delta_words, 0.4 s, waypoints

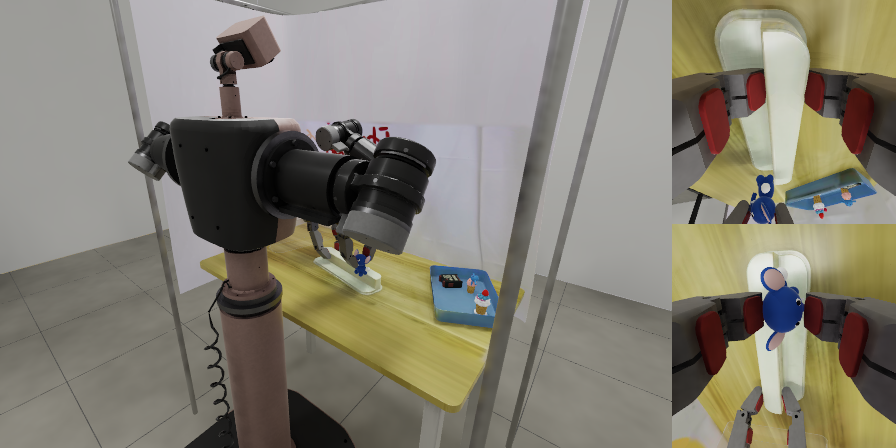R 78 477 955, 8 99 11, -83 13 -55, 37. L -10 540 1139, 28 94 -22, 80 -10 59, 37. Camera 572, 0 34 94, 100 0 0

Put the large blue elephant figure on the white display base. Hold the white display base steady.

R left 2 down 36 near 2 tipaway 0 close 1 L left 1 away 1 tipaway 0 close 1
